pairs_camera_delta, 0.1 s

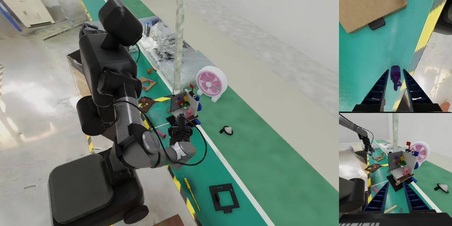R 57 59 1166, -1 -46 89, 100 -2 0, 40. L -355 -316 1761, -2 69 73, -78 45 -44, 40. Camera 1081, 1 -69 -73

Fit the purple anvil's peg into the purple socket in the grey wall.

R: position x=+0 y=+0 z=+0 grip=+1 | L: position x=+1 y=-1 z=+1 rotation rx=+0.1 ry=+0.0 rz=+0.0 grip=-40
